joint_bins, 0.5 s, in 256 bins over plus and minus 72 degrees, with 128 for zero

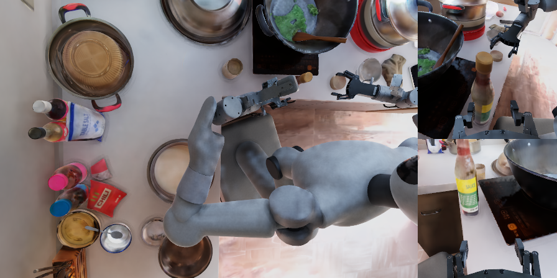R joints -72 51 41 -124 46 -10 48, 265 -220 122, 51 80 -31, 85 -53 2, 69. L joints -29 63 32 -118 -55 30 -55, 311 60 206, 0 -92 -38, -99 -5 12, 55. Camera 331 461 898, -12 -17 -98, -31 -93 20

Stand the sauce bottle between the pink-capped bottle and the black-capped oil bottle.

117 92 137 120 111 153 114 255 90 111 142 131 146 160 114 187
